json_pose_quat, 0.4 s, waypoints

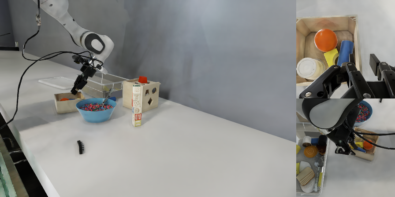R 434 189 65, -57 15 -81, 27 96 -2, 32. Camera 43 -746 356, 69 66 -31, 70 -71 6
{"arm": {"position": [0.434, 0.189, 0.065], "rotation": [0.307, -0.133, -0.942, -0.035], "gripper": 0.032}}

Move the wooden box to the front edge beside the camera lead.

{"arm": {"position": [0.432, 0.187, 0.058], "rotation": [0.298, -0.127, -0.945, -0.039]}}
